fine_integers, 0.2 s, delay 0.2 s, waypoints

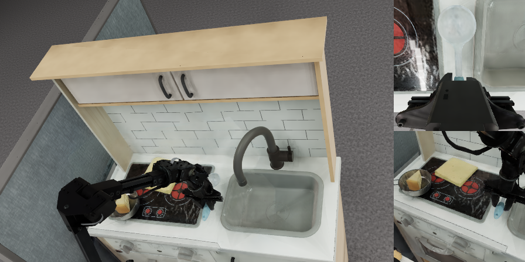R 279 -103 115, 1 0 -100, 2 -100 0, 19. Camera -175 -506 970, 57 42 -71, 29 -91 -31
27876,-10312,11493,31388,358,155,1861

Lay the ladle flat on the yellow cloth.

28822,-7983,11674,31312,327,207,0
